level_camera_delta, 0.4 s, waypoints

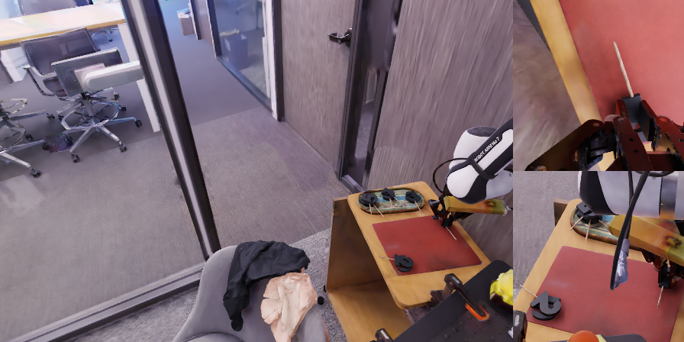R 533 816 654, 1 100 -1, -97 1 22, 18. Camera 839, -6 64 77, 100 10 0

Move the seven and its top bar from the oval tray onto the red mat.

R494506499501501501482
